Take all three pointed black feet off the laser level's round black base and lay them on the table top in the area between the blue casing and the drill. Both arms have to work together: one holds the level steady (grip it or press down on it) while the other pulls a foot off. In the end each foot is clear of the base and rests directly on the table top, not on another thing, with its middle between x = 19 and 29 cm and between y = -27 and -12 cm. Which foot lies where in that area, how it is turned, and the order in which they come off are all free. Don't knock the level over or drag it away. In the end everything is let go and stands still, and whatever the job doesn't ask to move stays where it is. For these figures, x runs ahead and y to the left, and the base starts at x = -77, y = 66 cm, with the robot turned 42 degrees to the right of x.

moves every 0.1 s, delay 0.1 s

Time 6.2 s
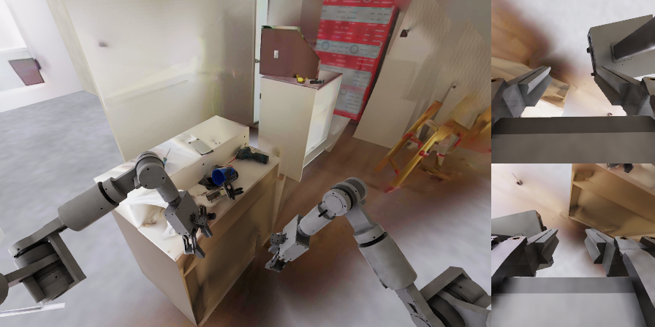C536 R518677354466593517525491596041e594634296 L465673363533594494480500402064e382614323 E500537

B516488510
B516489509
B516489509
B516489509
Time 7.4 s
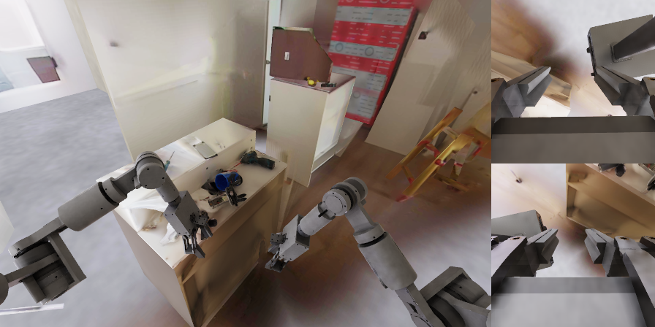C536 R518677354466593517525491596041e594634296 L465673363533594494480500402064e382614323 E500537

B517488509
B517488510
B517488510
B516488510
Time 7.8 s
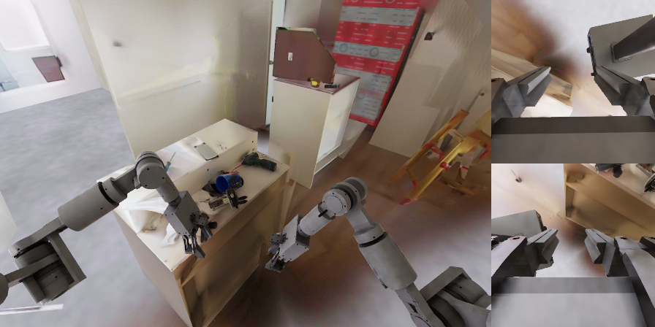C536 R518677354466593517525491596041e594634296 L465673363533594494480500402064e382614323 E500537

B516489510
B516489509
B516489510
B516488509
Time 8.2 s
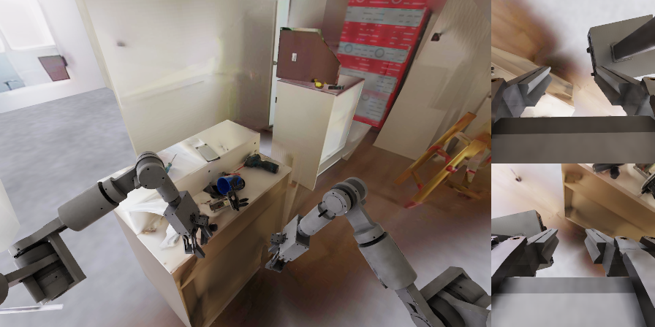C536 R518677354466593517525491596041e594634296 L465673363533594494480500402064e382614323 E500537

B516488509
B516488510
B516488510
B516489510
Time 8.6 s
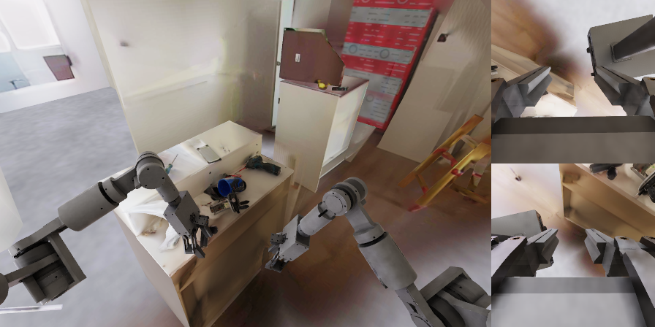C536 R518677354466593517525491596041e594634296 L465673363533594494480500402064e382614323 E500537

B516489510
B516489509
B516488509
B516488509
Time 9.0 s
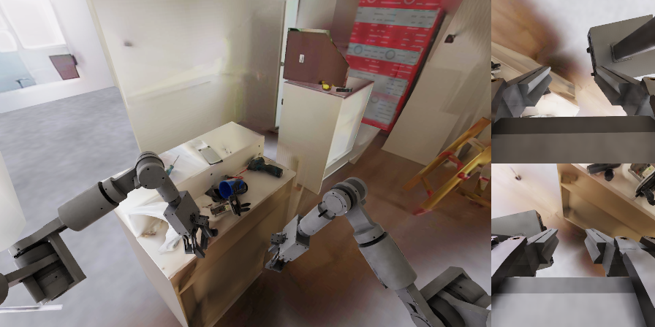C536 R518677354466593517525491596041e594634296 L465673363533594494480500402064e382614323 E500537

B516488510
B516488510
B516489510
B516489510
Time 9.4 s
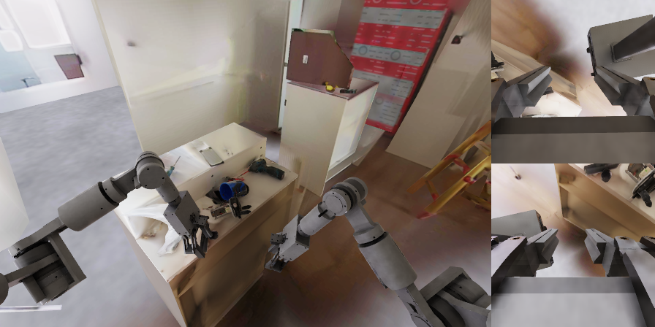C536 R518677354466593517525491596041e594634296 L465673363533594494480500402064e382614323 E500537

B516489509
B516488509
B516488509
B516488510
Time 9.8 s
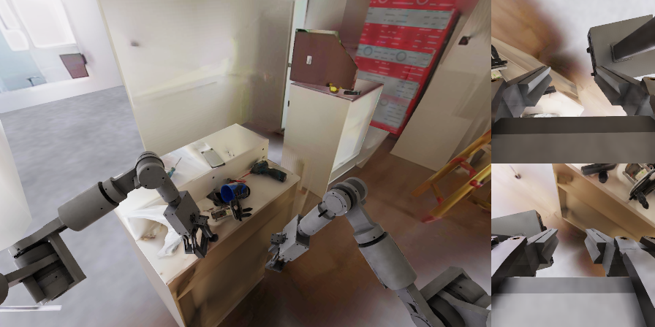C536 R518677354466593517525491596041e594634296 L465673363533594494480500402064e382614323 E500537

B516488510
B516488510
B516488510
B516488509
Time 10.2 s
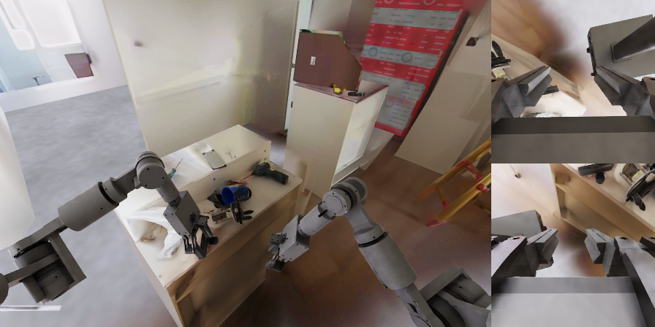C536 R518677354466593517525491596041e594634296 L465673363533594494480500402064e382614323 E500537

B516489509
B516489510
B516489509
B516488510
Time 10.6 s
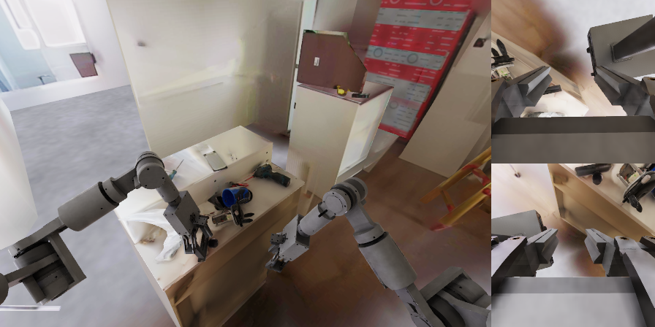C536 R518677354466593517525491596041e594634296 L465673363533594494480500402064e382614323 E500537

B516488510
B516488510
B516488509
B516488509
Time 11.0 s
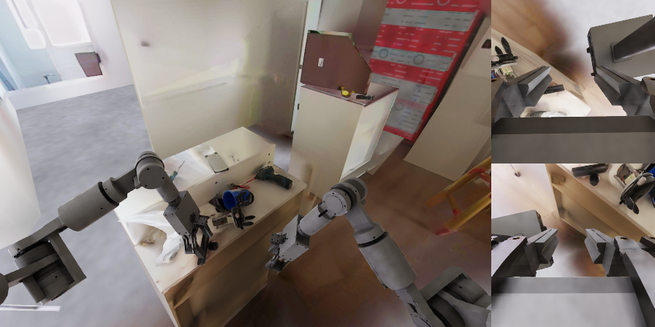C536 R518677354466593517525491596041e594634296 L465673363533594494480500402064e382614323 E500537

B516489509
B516489510
B516489510
B516488510
